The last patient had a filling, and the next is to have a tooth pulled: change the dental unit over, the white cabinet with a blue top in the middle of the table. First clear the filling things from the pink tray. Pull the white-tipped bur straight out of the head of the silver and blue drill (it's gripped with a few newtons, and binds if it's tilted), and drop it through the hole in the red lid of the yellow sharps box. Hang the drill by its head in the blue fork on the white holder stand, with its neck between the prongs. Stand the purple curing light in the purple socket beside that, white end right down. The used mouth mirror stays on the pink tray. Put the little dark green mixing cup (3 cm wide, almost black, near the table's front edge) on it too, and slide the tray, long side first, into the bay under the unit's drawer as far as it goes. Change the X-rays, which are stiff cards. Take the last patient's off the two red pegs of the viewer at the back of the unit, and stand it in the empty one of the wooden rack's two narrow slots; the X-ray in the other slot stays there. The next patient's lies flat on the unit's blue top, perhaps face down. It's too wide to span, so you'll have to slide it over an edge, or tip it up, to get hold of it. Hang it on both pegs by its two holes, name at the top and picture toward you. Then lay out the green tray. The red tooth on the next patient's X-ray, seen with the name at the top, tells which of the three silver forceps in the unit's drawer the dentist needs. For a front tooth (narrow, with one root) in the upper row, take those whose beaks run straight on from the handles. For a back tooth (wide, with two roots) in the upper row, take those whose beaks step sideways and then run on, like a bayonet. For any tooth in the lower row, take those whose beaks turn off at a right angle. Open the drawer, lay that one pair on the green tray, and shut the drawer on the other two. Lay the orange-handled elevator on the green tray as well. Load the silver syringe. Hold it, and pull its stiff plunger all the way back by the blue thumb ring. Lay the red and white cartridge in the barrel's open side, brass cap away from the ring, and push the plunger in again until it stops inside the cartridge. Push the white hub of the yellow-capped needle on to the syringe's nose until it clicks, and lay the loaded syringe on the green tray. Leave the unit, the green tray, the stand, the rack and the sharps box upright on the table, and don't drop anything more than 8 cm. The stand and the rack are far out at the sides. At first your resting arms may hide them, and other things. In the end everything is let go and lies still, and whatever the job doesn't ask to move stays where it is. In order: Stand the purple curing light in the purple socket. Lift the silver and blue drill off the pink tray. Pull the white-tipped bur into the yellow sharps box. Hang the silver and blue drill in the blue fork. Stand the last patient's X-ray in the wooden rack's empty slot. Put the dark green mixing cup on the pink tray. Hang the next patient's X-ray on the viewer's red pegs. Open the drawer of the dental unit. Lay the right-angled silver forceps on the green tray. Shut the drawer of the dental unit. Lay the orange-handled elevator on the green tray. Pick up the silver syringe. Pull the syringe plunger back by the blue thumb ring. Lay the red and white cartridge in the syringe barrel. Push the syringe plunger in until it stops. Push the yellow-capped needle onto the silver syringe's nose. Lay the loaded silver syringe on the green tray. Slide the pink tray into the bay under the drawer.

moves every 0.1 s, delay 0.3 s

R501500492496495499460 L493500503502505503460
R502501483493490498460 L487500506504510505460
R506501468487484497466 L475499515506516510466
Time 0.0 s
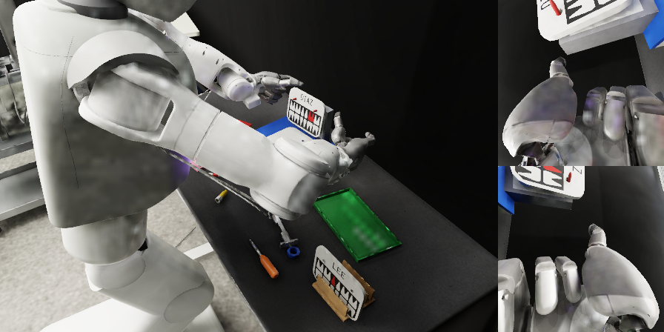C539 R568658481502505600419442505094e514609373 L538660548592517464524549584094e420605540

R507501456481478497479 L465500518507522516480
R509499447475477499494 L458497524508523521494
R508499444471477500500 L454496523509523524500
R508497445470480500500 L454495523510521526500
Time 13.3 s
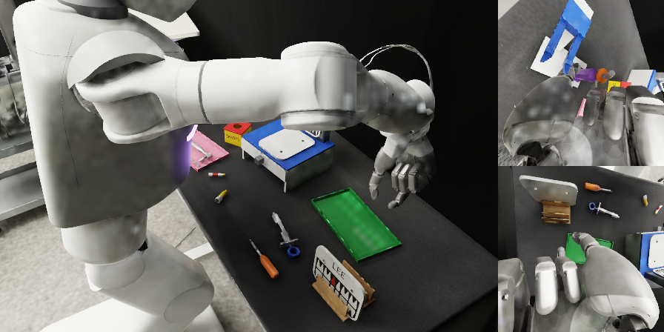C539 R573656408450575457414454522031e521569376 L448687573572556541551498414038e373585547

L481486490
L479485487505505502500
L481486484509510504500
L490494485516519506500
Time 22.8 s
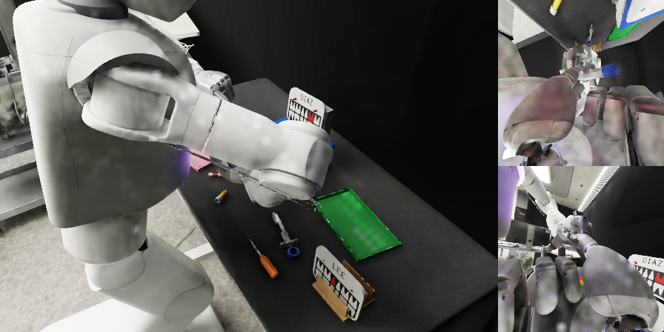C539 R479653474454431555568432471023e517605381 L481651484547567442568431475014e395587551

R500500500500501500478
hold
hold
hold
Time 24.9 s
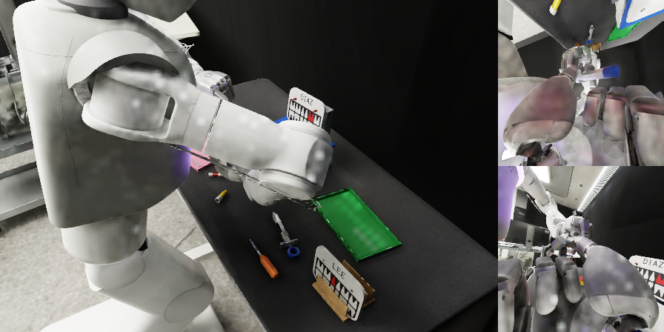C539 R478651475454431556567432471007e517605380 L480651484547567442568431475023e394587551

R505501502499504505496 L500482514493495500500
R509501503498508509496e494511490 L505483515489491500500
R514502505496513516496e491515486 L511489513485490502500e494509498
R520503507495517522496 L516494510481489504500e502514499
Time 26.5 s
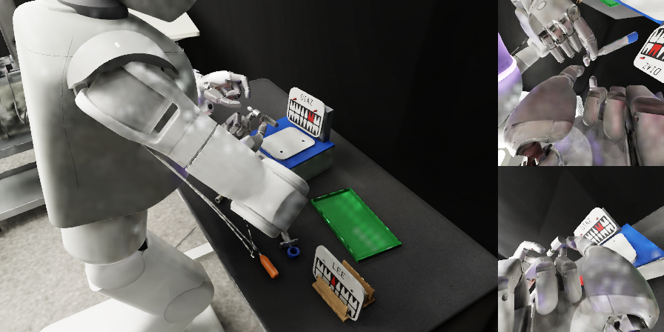C539 R507650488569453556567511427007e506621375 L493643497566529431573453550024e391600547

Re497503497
hold
hold
hold
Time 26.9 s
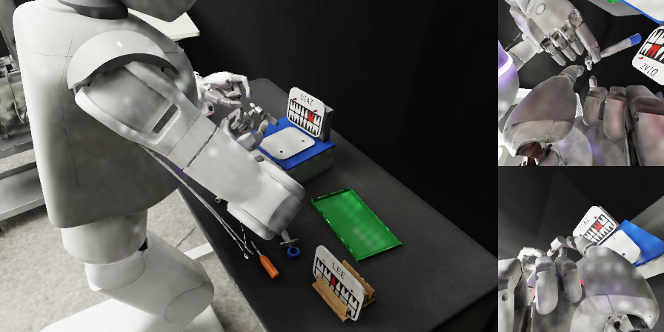C539 R508650489573457553564517425007e505623375 L494643497568527431572455553024e389602546

L505502497497502499500
L511504493495504497500
L511504490496503498500
L510503489e503517492
L508502490e499517491
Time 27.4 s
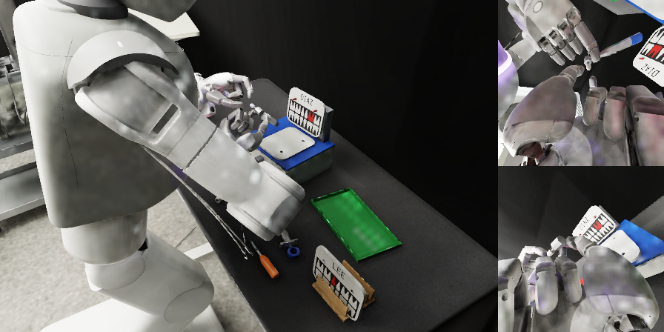C539 R507650489573457553564517425007e505623375 L495643496567524429572455553024e391604546

L505504490
L504501495
hold
L500500500500500499475
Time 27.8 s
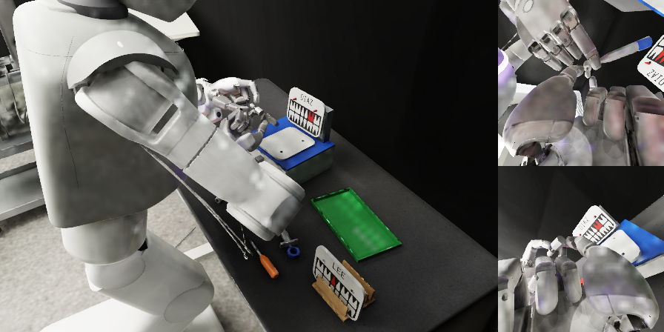C539 R507650489573457553564516425007e505623375 L499644492566521428573456553024e393610543

L500500500500500499475
hold
hold
hold
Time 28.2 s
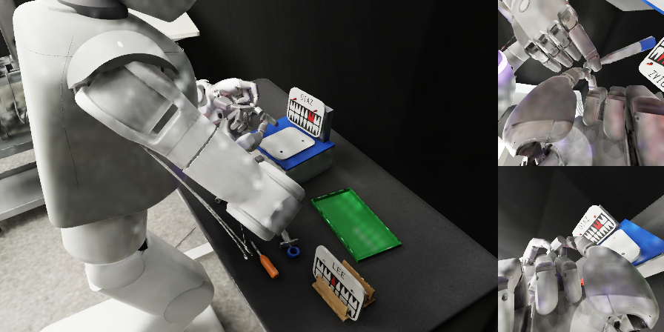C539 R507650489573457553564516425007e505623375 L500644491566521428572455553007e394611543

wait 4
L496500505
L492499510
L491499511
L491499511e484502498
L495499507e488504497
L497502501
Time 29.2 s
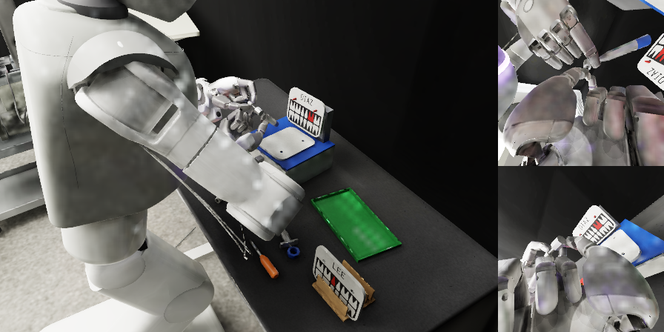C539 R507650489573457553564517425007e505623375 L498644494566520427572455553007e392610543

hold
hold
hold
L496501510502500502497
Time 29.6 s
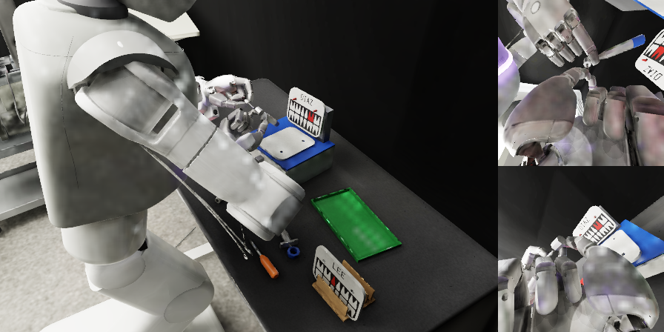C539 R507650489573457553564517425007e505623375 L496644496566521427572455553007e388610543

L491503520505500504497
L493514532515501511497
L496524540523502517497
L497530542529505521497
L496537538532507524497
L496537537533506523497
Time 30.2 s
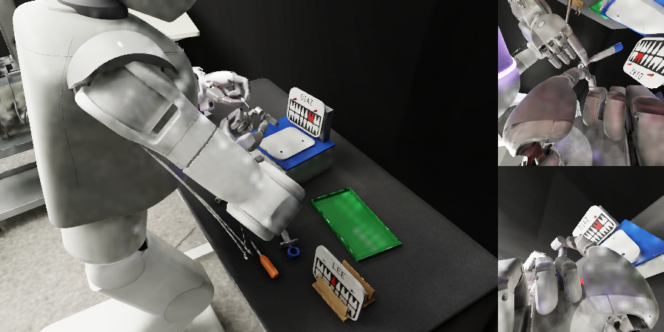C539 R507650489573457553564517425007e505623375 L493649506560540431579457544007e385604545

L496536535534506523497
L497531531532505520497
L498528527530504516497
L498523522525503513497
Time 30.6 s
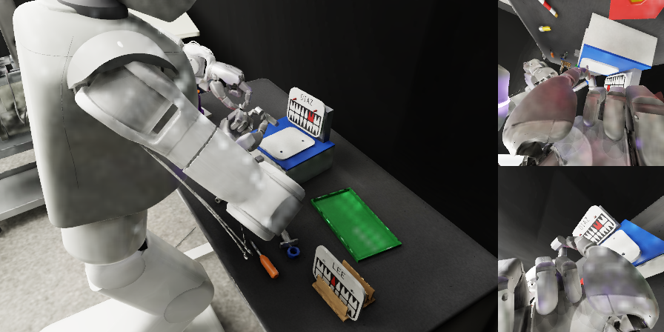C539 R507650489573457553564517425007e505623375 L491666522530586459595475517007e386596548

L499517517520503510497
L499512512515503507497
L500508507510502504497
L500504504505501502497
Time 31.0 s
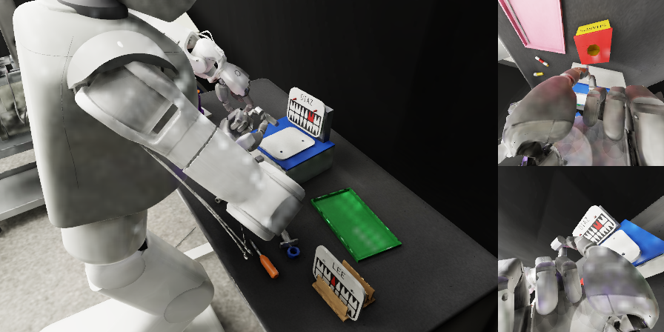C539 R507650489573457553564517425007e505623375 L489678533506600498600495505007e392595549

L501500501
hold
hold
hold
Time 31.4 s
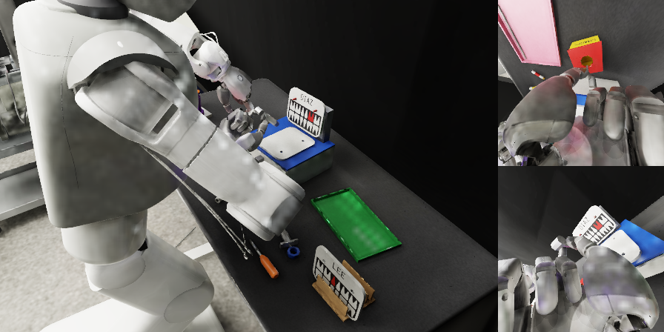C539 R507650489573457553564517425007e505623375 L489681536500599511600500502007e395596549

L499508500501499499497
L497516500501499498497
L498517500
L500515500
L501508499
L500502499
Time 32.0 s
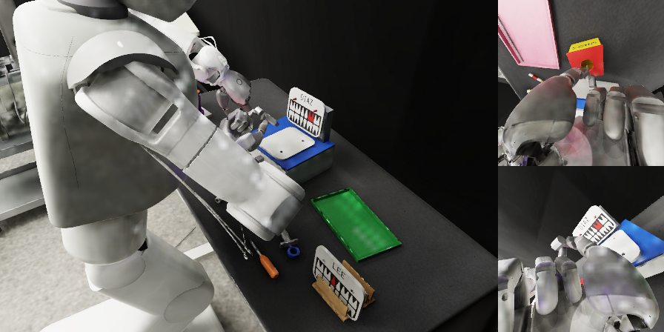C539 R507650489573457553564517425007e505623375 L488685536501599512600499503007e395597549

hold
hold
R496502500499497497496 L501500500500500500524
R492503501498495495496 L501500500500500500524
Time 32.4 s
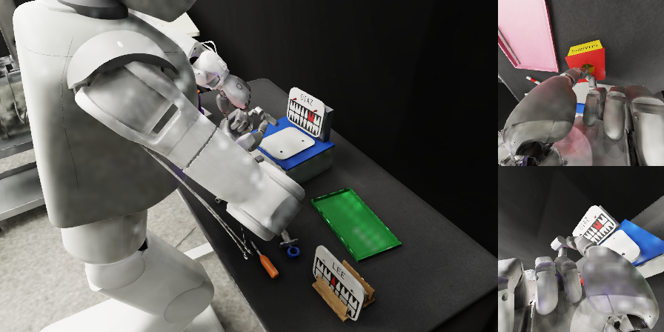C539 R507650489573457553564517425007e505623375 L488688536501599512600499503007e396598548

R487504502497492492496 L500500500500500500513
R482506502496489489496
R477508502495486485496 L500489500
R473509503494483482496 L500479499500500499500
